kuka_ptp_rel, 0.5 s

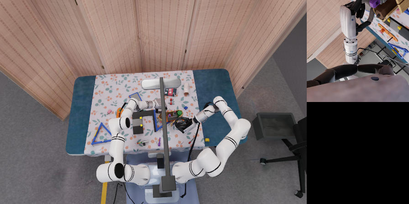R joints 39 -74 56 -60 -36 -89 123, 328 -121 228, 60 79 -16, -61 31 -73, 0, tips -5 102 108, -21 105 142, -26 82 95, -39 82 75, -56 86 66. L joints -92 -103 14 -25 128 43 -71, 458 -43 85, -49 -12 -87, 40 -91 -10, 0, tips 11 97 104, 37 110 135, 39 81 90, 54 82 79, 65 87 60. Camera -110 31 1359, 46 -1 -89, -7 -100 -2

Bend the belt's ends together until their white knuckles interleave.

R: PTP_REL {A1 -7.32, A2 -3.91, A3 -3.95, A4 -3.14, A5 8.18, A6 6.46, A7 9.01}
